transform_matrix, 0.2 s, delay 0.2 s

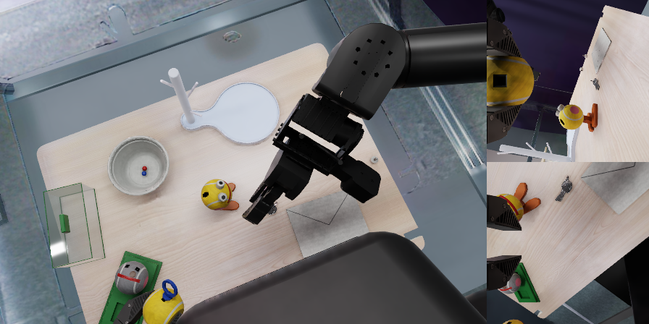R 220 -44 210, -16 47 -87, -61 65 46, 34. L 119 168 205, 47 -86 -19, 83 50 -24, 56. Camera 146 8 904, 23 -10 -97, -38 -92 0
right matrix: -0.780 -0.605 -0.158 0.220 -0.599 0.649 0.469 -0.044 -0.181 0.460 -0.869 0.210; gripper: 0.034
left matrix: -0.301 0.831 0.468 0.119 0.047 0.503 -0.863 0.168 -0.952 -0.238 -0.190 0.205; gripper: 0.056

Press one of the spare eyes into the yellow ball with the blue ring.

right matrix: -0.724 -0.683 -0.097 0.231 -0.647 0.622 0.441 -0.090 -0.241 0.382 -0.892 0.188
left matrix: -0.303 0.831 0.467 0.119 0.047 0.503 -0.863 0.168 -0.952 -0.240 -0.191 0.205; gripper: 0.040
